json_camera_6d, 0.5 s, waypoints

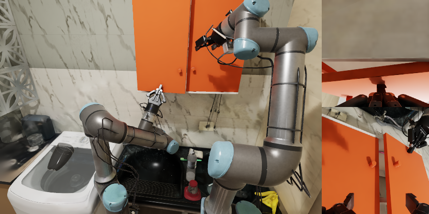R 208 -281 824, -32 12 94, -93 16 -33, 88. L -1 -119 1014, 35 -93 13, -93 -33 16, 0. Camera 996, 0 -91 -41
{"right": {"position": [0.208, -0.281, 0.824], "rotation": [0.192, 0.979, -0.065, -0.929, 0.160, -0.333], "gripper": 0.088}, "left": {"position": [-0.001, -0.119, 1.014], "rotation": [0.107, 0.177, 0.978, -0.930, -0.329, 0.161], "gripper": 0.000}}

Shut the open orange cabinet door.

{"right": {"position": [0.208, -0.281, 0.824], "rotation": [0.192, 0.979, -0.065, -0.929, 0.160, -0.333], "gripper": 0.088}, "left": {"position": [0.001, -0.122, 1.021], "rotation": [0.108, 0.180, 0.978, -0.931, -0.325, 0.163], "gripper": 0.000}}
